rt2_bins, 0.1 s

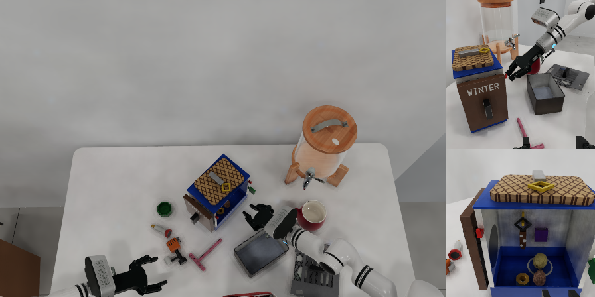R 423 -56 103, 59 56 -58, 69 -72 1, 27. L 241 222 203, 30 -78 -56, -93 -36 0, 62. Camera 55 46 1328, 44 -2 -90, -7 -100 -1

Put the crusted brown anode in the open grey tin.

0 135 146 130 130 127 127 153 128 128 128 128 128 128 0
